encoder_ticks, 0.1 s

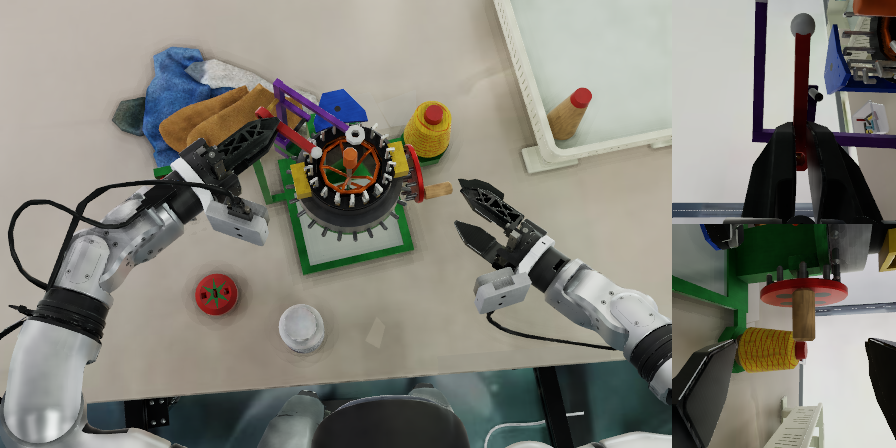R joints -56 -91 77 -12 -5 -20 -20, 314 -126 137, 68 70 -21, 25 5 97, 73. L joints -97 83 -92 8 -10 -34 8, 373 97 271, 63 -78 -5, -6 1 -100, 6. Camera 90 39 927, 26 -1 -96, -4 -100 0
1411,1014,2919,1907,1994,1818,1818,73,941,2989,1000,2135,1933,1661,2142,6

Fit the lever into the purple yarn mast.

1411,1014,2919,1907,1994,1818,1818,74,940,2965,1001,2160,1929,1661,2140,0
